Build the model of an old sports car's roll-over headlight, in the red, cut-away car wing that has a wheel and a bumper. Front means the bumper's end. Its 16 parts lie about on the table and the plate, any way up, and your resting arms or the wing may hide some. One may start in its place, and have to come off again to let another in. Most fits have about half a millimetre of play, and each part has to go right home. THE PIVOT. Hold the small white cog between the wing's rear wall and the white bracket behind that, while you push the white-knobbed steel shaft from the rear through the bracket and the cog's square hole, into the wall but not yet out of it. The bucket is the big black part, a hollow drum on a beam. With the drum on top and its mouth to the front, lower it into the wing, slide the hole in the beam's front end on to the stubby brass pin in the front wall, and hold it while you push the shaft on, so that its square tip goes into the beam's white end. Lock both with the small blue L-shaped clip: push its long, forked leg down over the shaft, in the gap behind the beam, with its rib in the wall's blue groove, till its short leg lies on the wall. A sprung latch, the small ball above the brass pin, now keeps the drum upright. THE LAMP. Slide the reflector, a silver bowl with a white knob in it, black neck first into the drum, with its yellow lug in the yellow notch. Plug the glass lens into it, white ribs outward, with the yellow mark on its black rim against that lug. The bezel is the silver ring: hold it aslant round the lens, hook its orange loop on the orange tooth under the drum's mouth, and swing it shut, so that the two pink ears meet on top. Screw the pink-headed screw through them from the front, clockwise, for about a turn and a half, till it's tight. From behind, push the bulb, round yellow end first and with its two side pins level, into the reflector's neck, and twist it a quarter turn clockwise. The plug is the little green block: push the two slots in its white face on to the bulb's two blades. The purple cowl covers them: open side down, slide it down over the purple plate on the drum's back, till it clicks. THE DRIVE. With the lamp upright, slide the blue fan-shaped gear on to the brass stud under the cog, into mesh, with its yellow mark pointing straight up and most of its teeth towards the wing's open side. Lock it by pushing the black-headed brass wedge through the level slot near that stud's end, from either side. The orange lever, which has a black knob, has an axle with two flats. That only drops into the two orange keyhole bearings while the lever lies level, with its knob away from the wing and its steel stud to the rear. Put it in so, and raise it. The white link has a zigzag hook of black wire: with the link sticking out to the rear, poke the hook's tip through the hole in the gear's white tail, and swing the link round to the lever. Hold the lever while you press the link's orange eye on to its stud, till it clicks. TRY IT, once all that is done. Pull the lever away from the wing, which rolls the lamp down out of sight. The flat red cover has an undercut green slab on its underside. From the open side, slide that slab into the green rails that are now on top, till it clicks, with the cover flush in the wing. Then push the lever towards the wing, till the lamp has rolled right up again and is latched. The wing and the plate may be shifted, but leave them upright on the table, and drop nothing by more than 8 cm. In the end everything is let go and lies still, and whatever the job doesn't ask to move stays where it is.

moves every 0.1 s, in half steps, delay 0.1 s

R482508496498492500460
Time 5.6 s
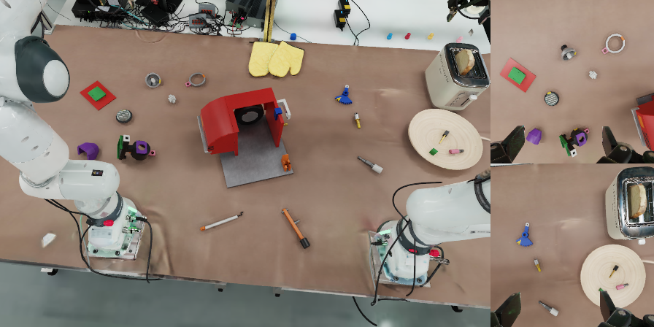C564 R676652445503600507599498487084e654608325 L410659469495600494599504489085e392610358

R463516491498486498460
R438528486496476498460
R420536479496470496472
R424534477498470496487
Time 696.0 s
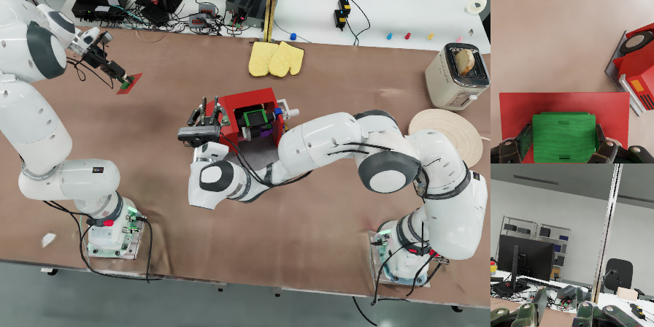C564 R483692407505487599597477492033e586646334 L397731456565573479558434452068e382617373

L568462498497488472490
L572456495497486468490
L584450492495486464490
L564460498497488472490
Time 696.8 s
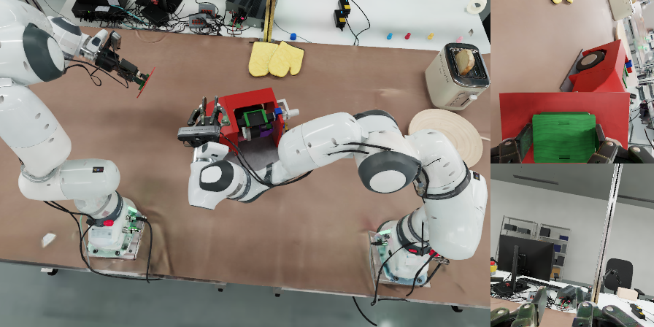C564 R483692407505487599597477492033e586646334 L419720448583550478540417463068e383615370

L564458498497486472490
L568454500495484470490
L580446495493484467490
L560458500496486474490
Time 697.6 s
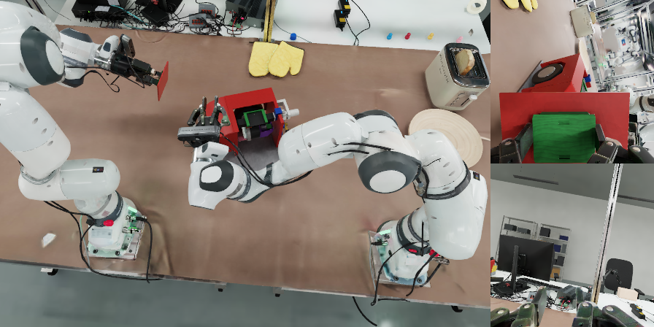C564 R483692407505487599597477492033e586646334 L439710441594526479520406473068e385614367

L564458500496484474490
L568452500495484472490
L578446499493482469490
L561458504496484474490
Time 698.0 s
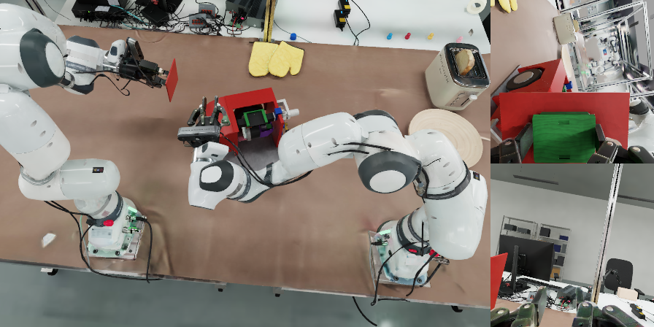C564 R483692407505487599597477492033e586646334 L447706438597515481510403477068e386613366

L562458502496484474490
L564454502495484472490
L576448499493482469490
L559460505496484474490
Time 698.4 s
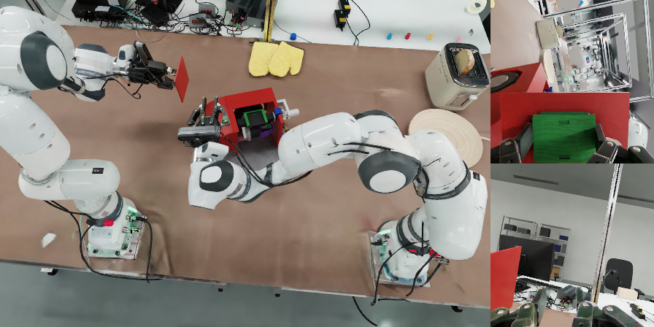C564 R483692407505487599597477492033e586646334 L459699434599500483497401484068e388613365

L560460502496484474490
L563456504495482470490
L569452506495480468490
L571460505500482474490
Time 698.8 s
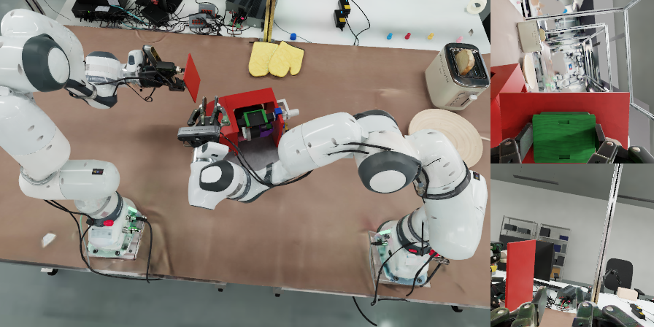C564 R483692407505487599597477492033e586646334 L469694431598486487485402490068e390613364

L563468508503484484490
L552474515503486490490
L540476520505486491490
L530480525505484493490
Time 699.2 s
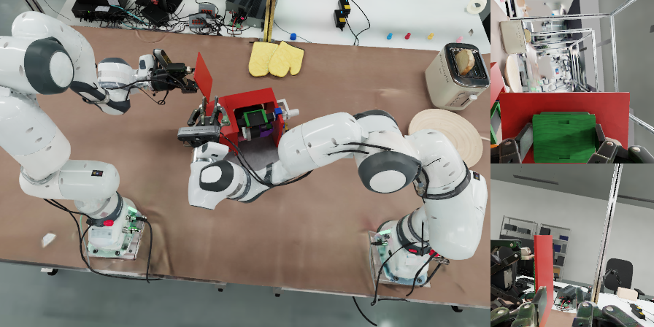C564 R483692407505487599597477492033e586646334 L477691428597480488478403492068e392613364

L525484528506484495490
L523488528506484497490
L523490528506486499490
L523492528506486501490
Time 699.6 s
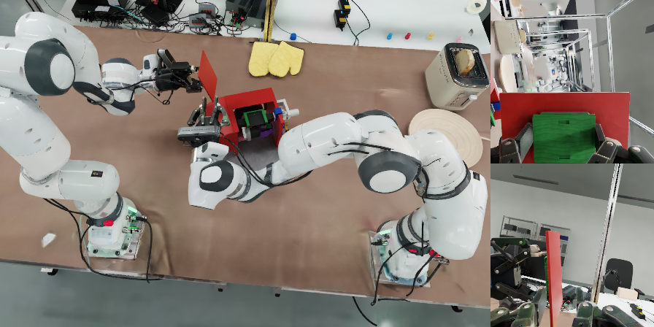C564 R483692407505487599597477492033e586646334 L481689427597477488476403492068e393612364

L523494530506486501490
L521494532506484501490
L515496533504484502490
L511496533504484502490
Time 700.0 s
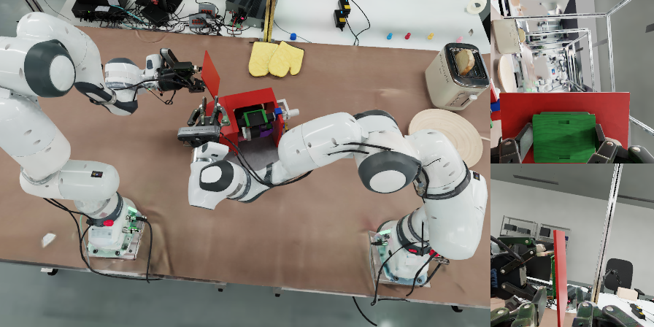C564 R483692407505487599597477492033e586646334 L483688427597477488476403491068e393612363

L507498533504486500490
L505498534504486500490
L505498534504486500490
L505498534504486500490
L505498534504486500490
L505498534504486500490
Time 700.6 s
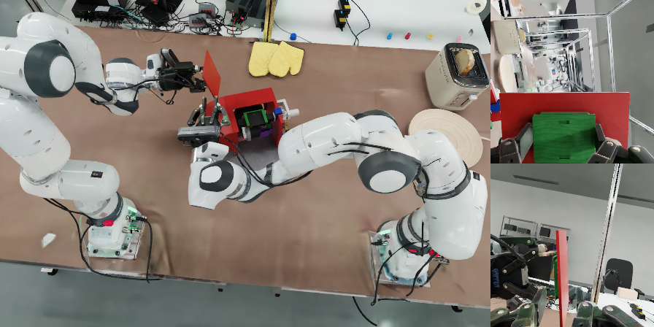C564 R483692407505487599597477492033e586646334 L484688427597478488476403491068e394612363

L505498528504488502490
L502498518504492502490
L501498510
L499496506
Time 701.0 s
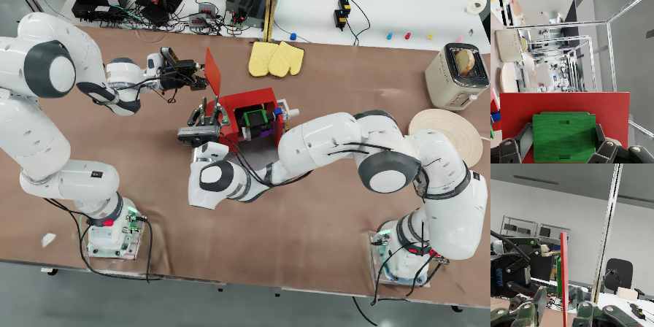C564 R483692407505487599597477492033e586646334 L484688430597478493477403489068e394612363

L499498506
L499498506
L499498506
L499498506
L499498506
L498498504
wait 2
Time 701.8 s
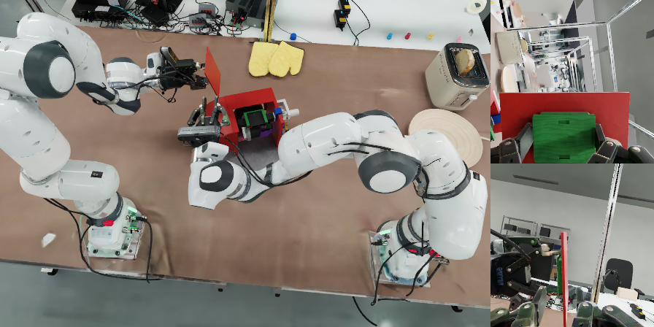C564 R483692407505487599597477492033e586646334 L484688431597478493478403488068e394612362

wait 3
R501498512
R500496524500500502500
R502494540
R500490548500500504500
R498490546
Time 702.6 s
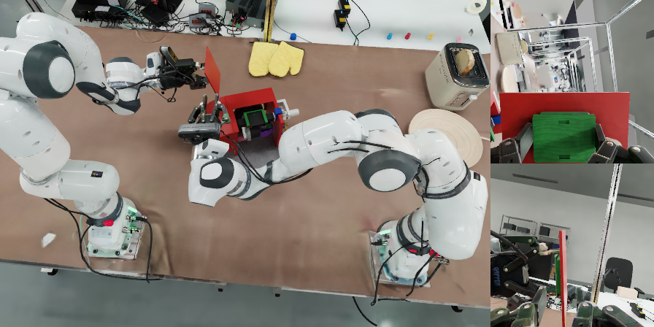C564 R484692410505488599597478492033e586646335 L484688431597478493478403488068e394612362

R496488541
R495490533
R492490525
R492490523506498501500
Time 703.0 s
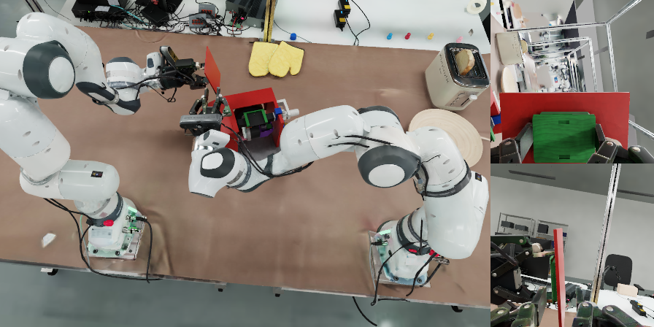C564 R485691416506490599597479492033e587646337 L484688431597478493478403488068e394612362

R492490517506498501500
R490492517506496499500
R490492519506496499500
R490492521506496499500
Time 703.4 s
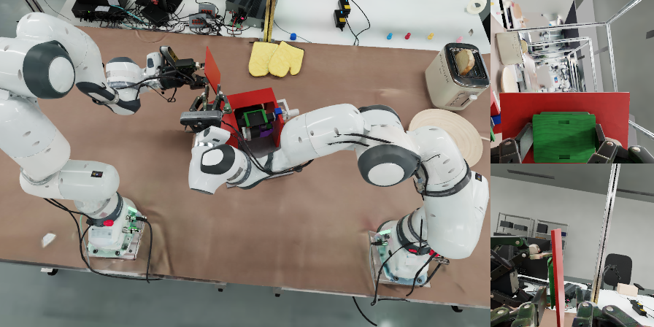C564 R485691419507490599598480491033e587646337 L484688431597478493478403488068e394612362

R492492519506498499500
R491492513506498499500
R489494507506496499500
R488494505506496499500
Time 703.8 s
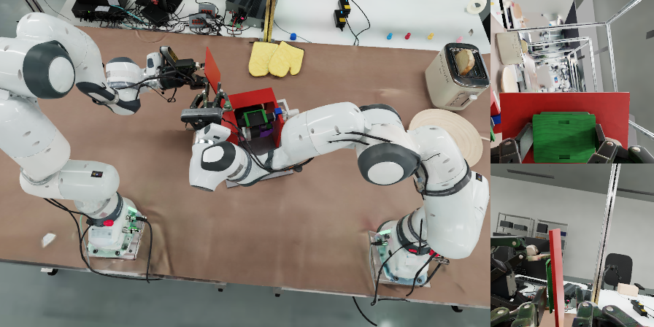C564 R485690421507490599598480491033e588646338 L484688431597478493478403488068e394612362

R488494503508496499500
R490494505508498499500
R490494505508498499500
R490494505506498499500
R490494503506498499500
R490496503506498499500
R490496503506498499500
R490496503506498499500
R490496503506498499500
R490496503506498499500
R490496503506498499500
R492500503
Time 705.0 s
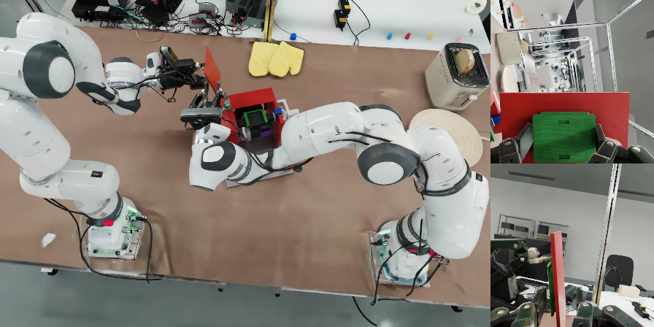C564 R484689421506489599598480492033e588646338 L484688431597478493478403488068e394612362

R494504501
R494506499
R494506499
R494506499
R494506499
R494506499
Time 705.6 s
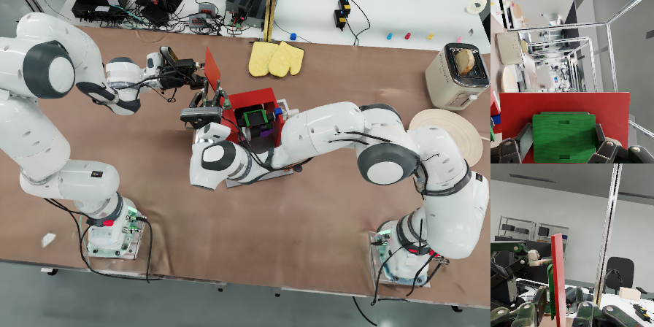C564 R484689421505488599598480492033e588647338 L484688431597478493478403488068e394612362

R496504498
R496502498
hold
hold
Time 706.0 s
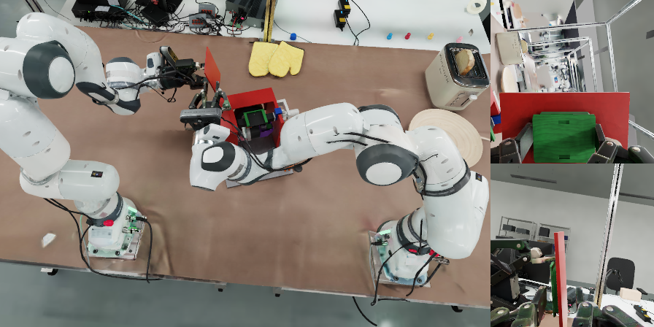C564 R484690421505487599598480492033e587647338 L484688431597478493478403488068e394612362

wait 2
R500500500500500500466
R500500500500500500466
R502500500500500500467
R502500500500500500481
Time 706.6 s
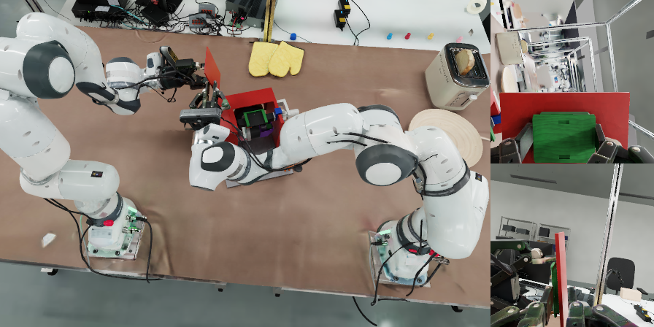C564 R483690421505487599598480492011e587647338 L484688431597478493478403488068e394612362

R502500500500500500495
R502500500500500500495
R502500500500500500495 L500500502500500500517
L500500502500500500517
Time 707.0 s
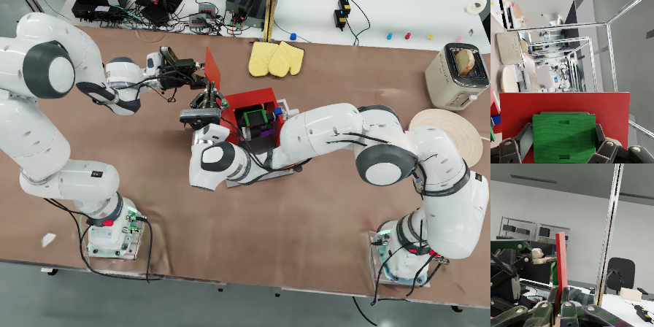C564 R483690421505487599598480493004e587647338 L484688431597478493478403488068e394612362

L500500502500500500517
L500500502500500500512
L492504501
R502496500 L484506501
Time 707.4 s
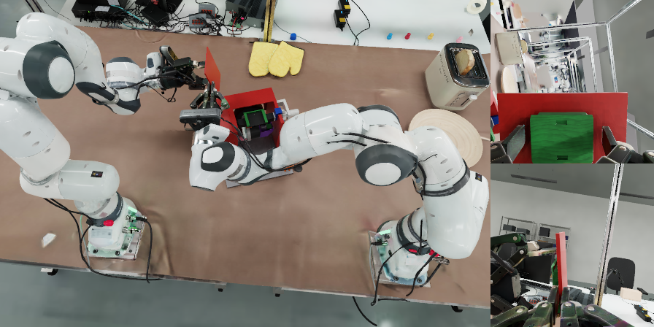C564 R483690421505487599598479493004e587648338 L484688431597478493478403488085e394612362

R502496500 L464508505
R502496500 L446510505
R502496500 L424508507
R502496500 L408508509
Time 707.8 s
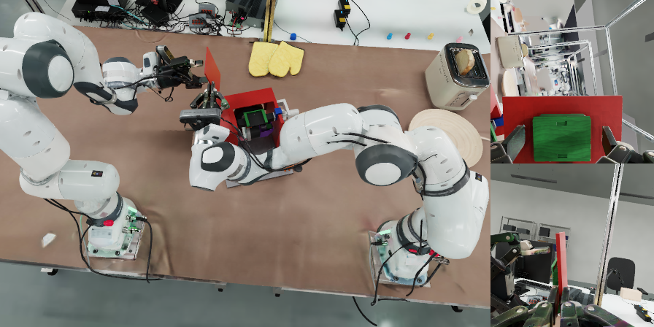C564 R483690421505487599598479493004e587648338 L479688433597478496478403487085e392612362

R502496500 L420506505
R506496495499500494495 L418504508
R509496493499500490495 L419502510498506500500
R511496491499500486495 L421502511498508500500
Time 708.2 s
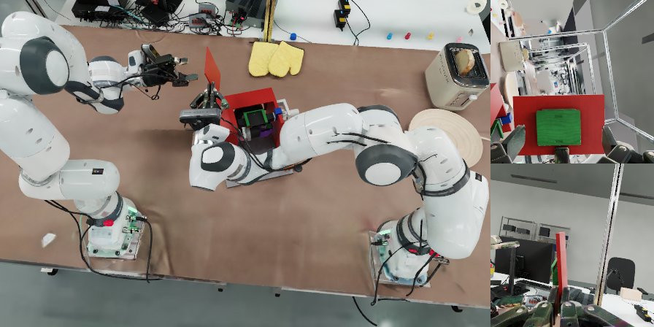C564 R483690421505487599598479493004e587647338 L468688435597477497477404486085e389612362

R522496478498498474495 L419502516498508502500
R533496467496496462495 L419504518496510502500
R550496451494496452495 L445506513496510502500
R563494442493494444495 L467510509494510503500
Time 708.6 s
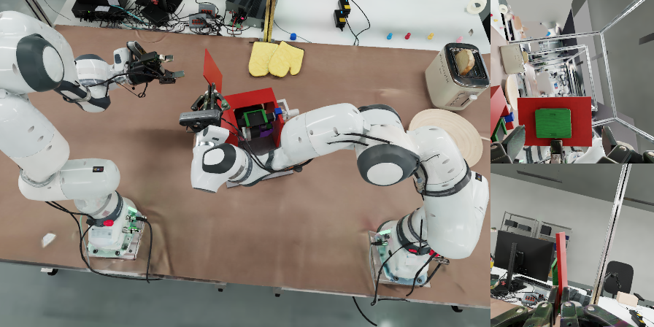C564 R484690418503487599594467493004e589644337 L455686438597477498477404485085e386612362

R578498432490494441495 L488514503494510501500
R588504428490494441495 L498516498494512501500
R595512425490494441495 L498516498494512501500
R602518426492494440495 L498518498494510503500
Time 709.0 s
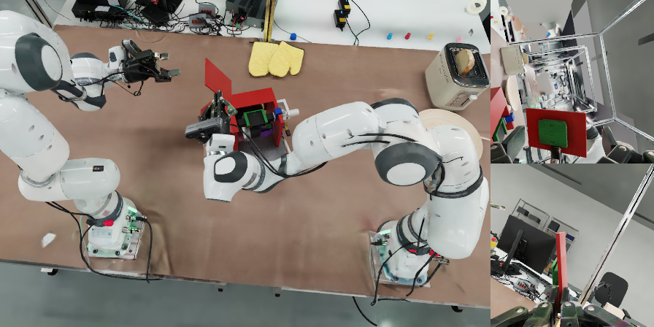C564 R492691409497489599582443496004e595635334 L453685438597477498477404485085e386612362

R585516444494494454495 L498518500494510503500
R585520446494496456495 L498518500494510503500
R587526446494496454495 L498518500494510503500
R576526455494496460495 L498518500494510503500
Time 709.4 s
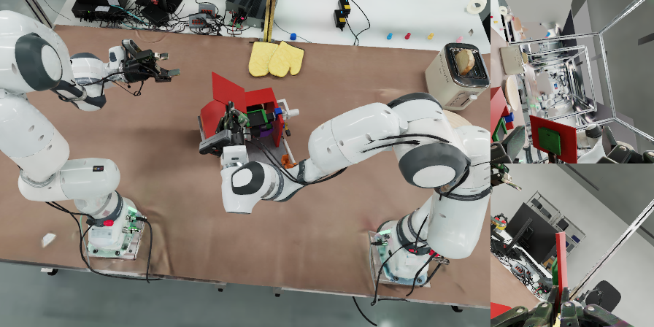C564 R500693402492491599569428498004e600628330 L453685438597477498477404485085e386612362

R580532450496496458495 L498518500494510503500
R584536450496496456495 L498516502496510500500
R576532457496498460495 L496514504498506500500
R578536455496496458495 L496510504
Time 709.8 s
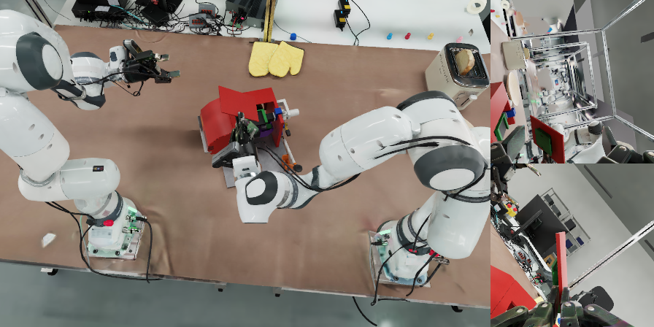C564 R509700395488493599552415501004e605624327 L453687438597478494478403487085e386613364

R580540452498496454495 L498506502
R571534459498496460495
R575538459500496456495
R577542459500494452495
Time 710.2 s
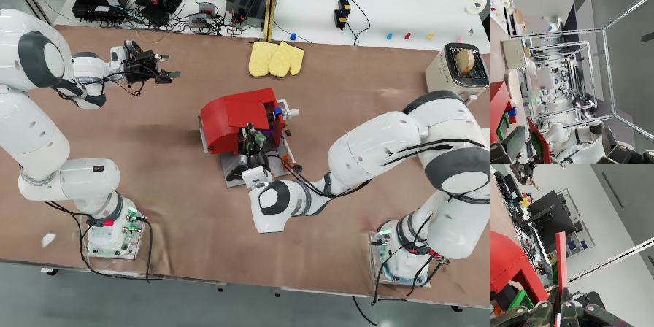C564 R515706390484495599537407501004e607622325 L453688438597478494478403488085e385613365

R575544459501494446495
R571542461503494445495
R556522471502496460495
R545520482503496468495
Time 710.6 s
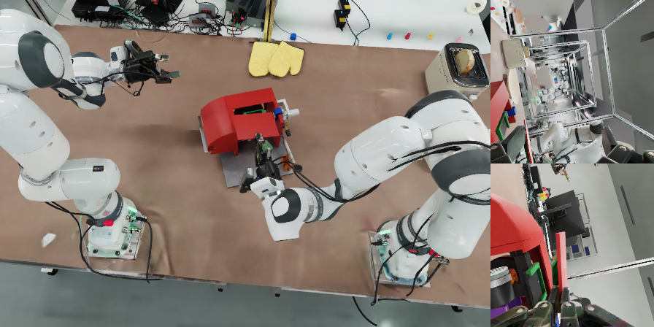C564 R523715385479499598512401501004e609620324 L453688438597478494478403488085e385613365

R535518489502496474495
R528510493502496480495
R520512498501498486495
R514510505501498490495
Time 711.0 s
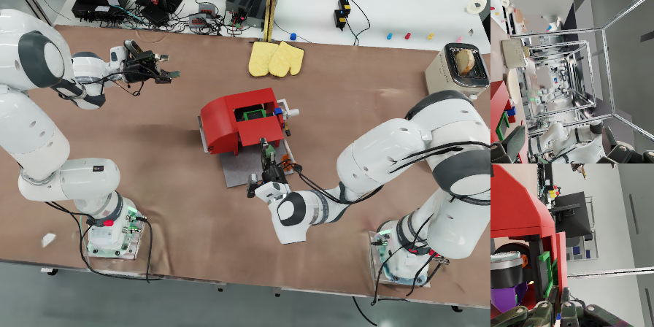C564 R526719384478500598503400501004e609620324 L453688438597478494477403488085e385613366

R511512509501498492495
R507516509501498494495
R507516505501498494495
R505520506
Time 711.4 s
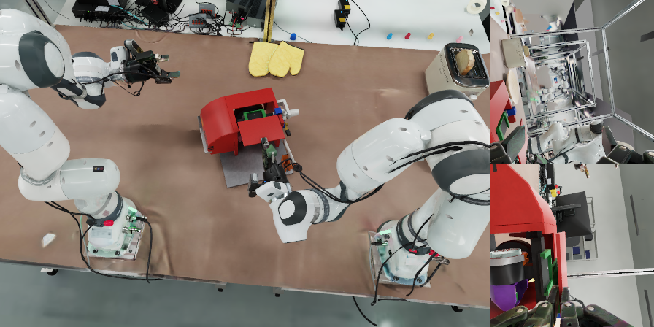C564 R527719385478500598502400500004e609620324 L453688438597478494477403488085e385613366

R503522506
R503524508
R503522508
R503516506
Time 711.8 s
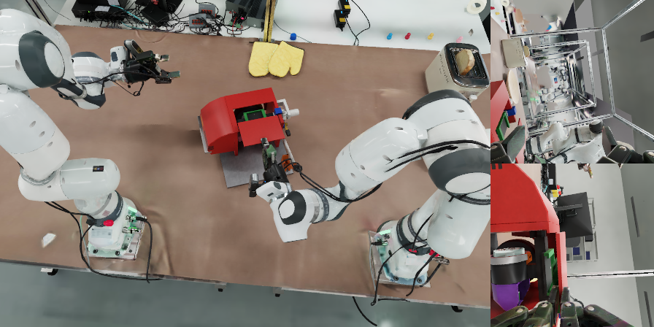C564 R527721386478500598500400500004e608621325 L453688438597478494477403488085e385613366

R500512504
R500508502
R500506502
R500508502
R500508502
R500508502
R500508502
R500508502
R500506502
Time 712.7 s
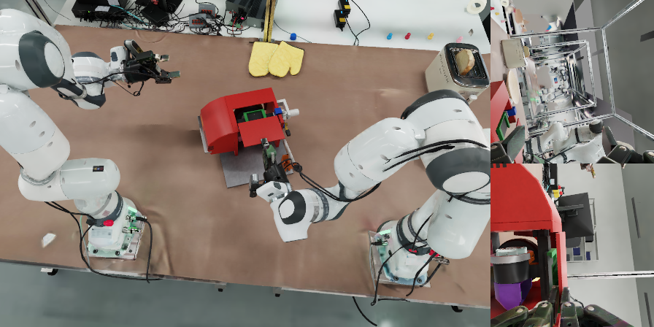C564 R527722386477500597500400500004e607622325 L453688438597478494477403487085e385613366

R500504504
hold
R500498504
hold
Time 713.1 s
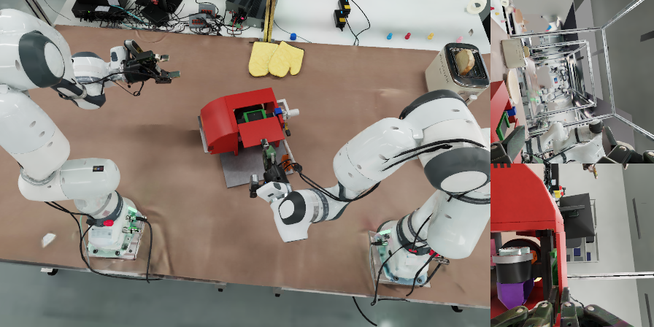C564 R527723386477501597499400501004e607622326 L453688438597478494477403487085e385613366

hold
hold
hold
hold
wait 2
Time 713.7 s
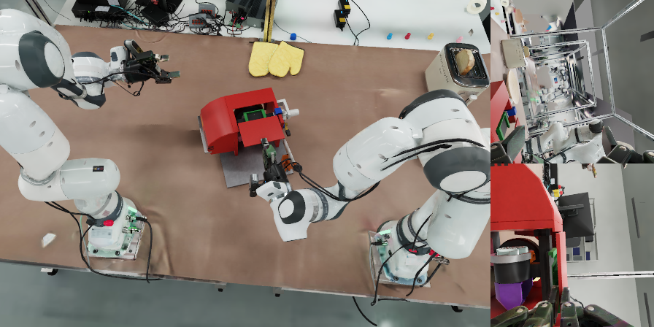C564 R527723387478500598499400500004e607622326 L453688438597478494477403487085e385613366

hold
R500504498
R498508500500502500495
R498512502
R496514504
R497516506
R497514508
R499510510
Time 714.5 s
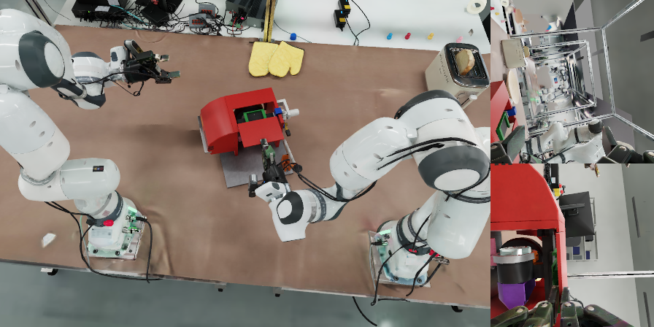C564 R527725387478500598499400500004e605623327 L453688438597478494477403487085e385613366

R499508512
R499504510
R499504510
R499502508
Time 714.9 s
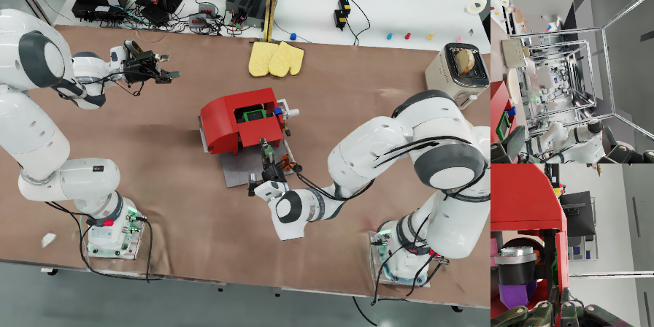C564 R526726388479500598499400500004e604624328 L453688438597478494477403487085e385613366

R501502506
hold
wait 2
R500502504
R499502506
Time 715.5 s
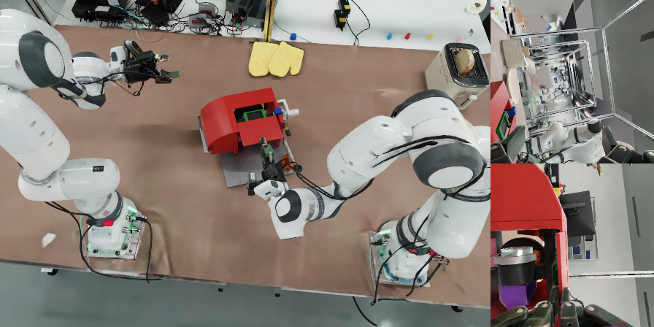C564 R526726389479500598499400500004e604625328 L453688438597478494477403487085e385613366

R499502508
R497502508
R497502510
R497502510
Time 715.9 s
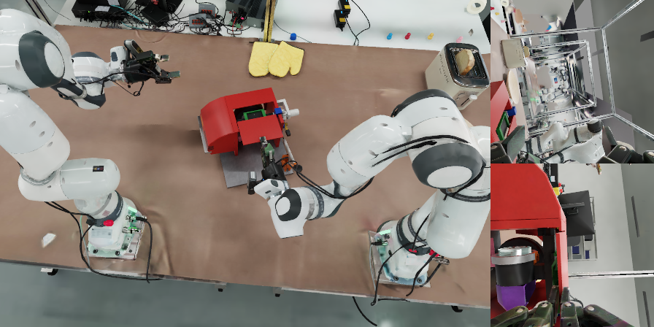C564 R526726390479499598499400499004e604625329 L453688438597478494477403487085e385613366

R497504510
R497504510
R495506511
R495506513
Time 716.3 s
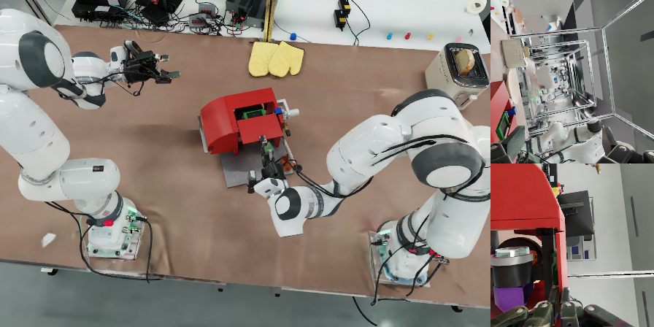C564 R526726391479499598499400499004e604625329 L453688438597478494477403487085e385613366

R495506513
R497506512
R497506512
R497506512
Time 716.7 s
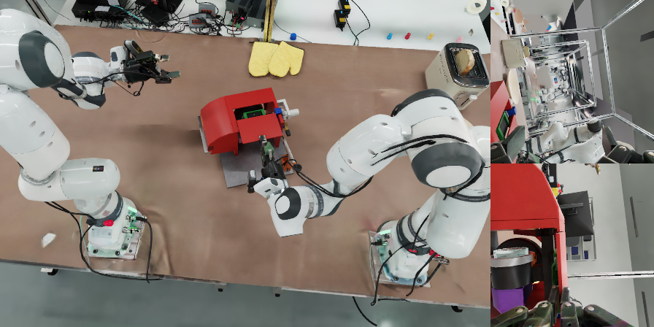C564 R526726391478499598499400499004e604625329 L453688438597478494477403487085e385613366

R497506512
R497506512
R497506510
R499508510
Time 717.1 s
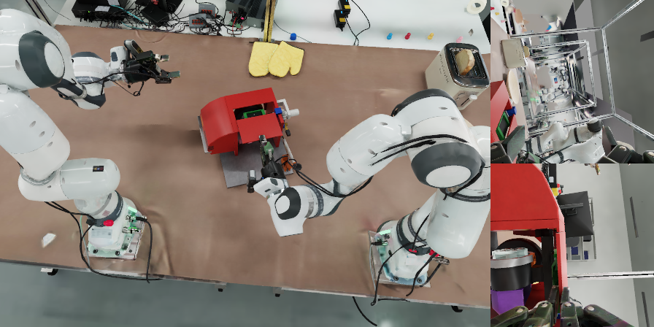C564 R526725391478499598500400498004e604625329 L453688438597478494477403487085e385613366

R499508508
R499508508
R501508508
R501508508
R501508508
R501508508
R501508508
R501508508
R503508506
R506510501
R506510501
R506510501
R506510501
R504510504
R504510504
R504510504
R504510504
R504510504
R504510504
R504510504
R504510504
R504510504
R504510504
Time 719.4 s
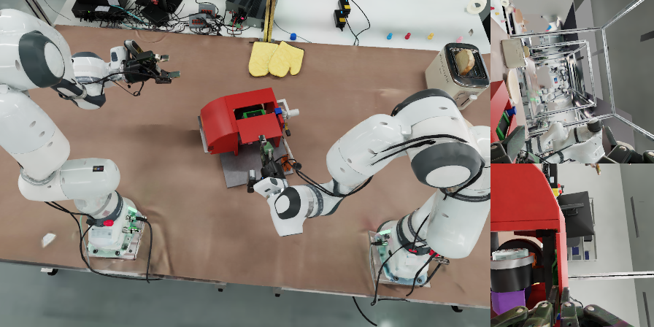C564 R525726391478499598500400499004e604625329 L453688438597478494477403487085e385613366

R504508504
R502504500
R501498494
R503498492
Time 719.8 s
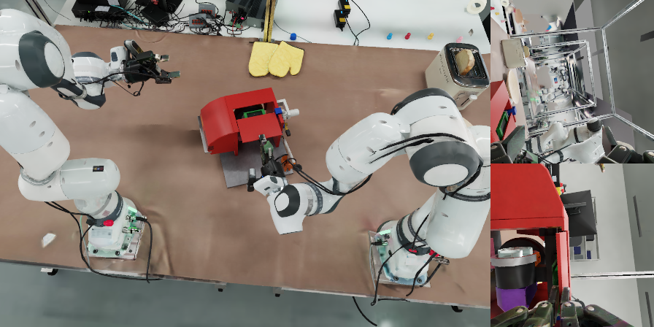C564 R526727393479501598499400500004e604625330 L453688438597478494477403487085e385613366

R503498490
R503498490
R502498500
R499500508500500500495
R497500514
R496500518
R496500520
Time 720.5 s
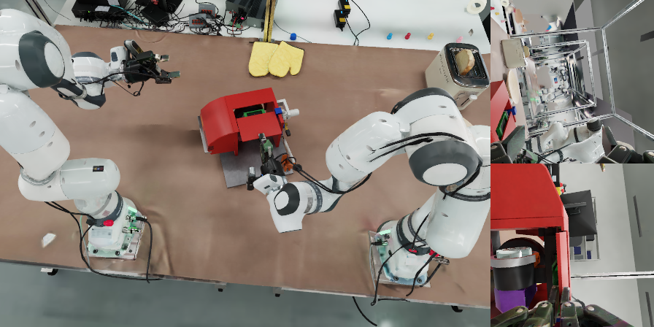C564 R525727395478501598500400501004e604625330 L453688438597478494477403487085e385613366

R496500520
R496500520
R496500520
R496500520
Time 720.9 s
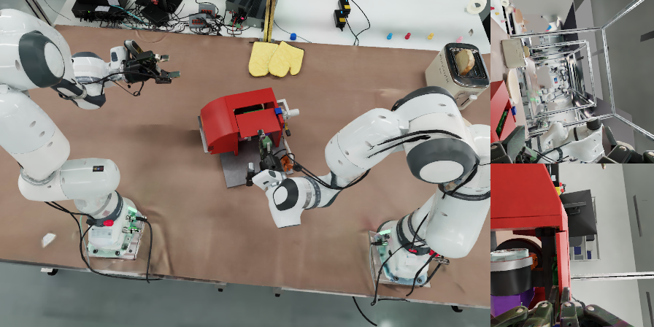C564 R524727399478501598500400501004e604626332 L453688438597478494477403487085e385613366

R494500523
R494500523
R494500523
R494500523
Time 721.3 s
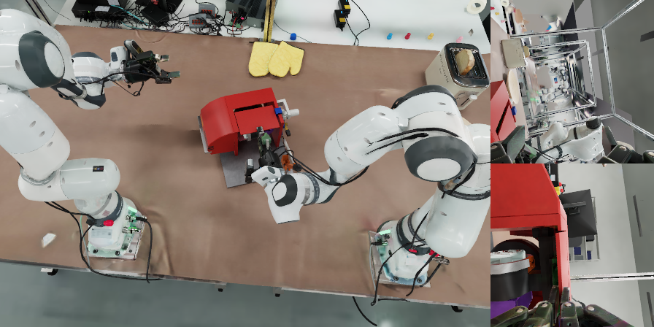C564 R524727402478500598501400501004e604626333 L453688438597478494477403487085e385613366

R496500520
R498498520
R500496522
R502498524500504498495
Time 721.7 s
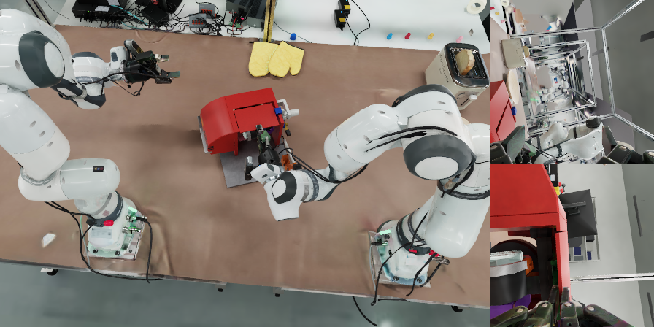C564 R523727404478500598501400501004e604626334 L453688438597478494477403487085e385613366

R504498526
R504494522
R502490522502504496495
R502492522
R504494524
R504494524
R504494524
R504494524
R504494524
R504494524
R504494524
R504494524
R504494524
R504494524
R504494524
R504494524
R504494524
R504494524
R501496514500502498495
R500500504500500500495
R500500500
R502502498
R502502498500500500526
